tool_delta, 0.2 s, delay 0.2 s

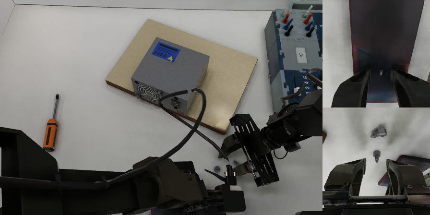R 130 630 170, -48 87 -12, 25 0 -97, 33. L 22 651 77, 0 100 1, -1 1 -100, 27. Camera 677, -3 89 45, 100 4 0

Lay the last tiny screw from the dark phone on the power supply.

R500500500500500500499 L493504510499497501473
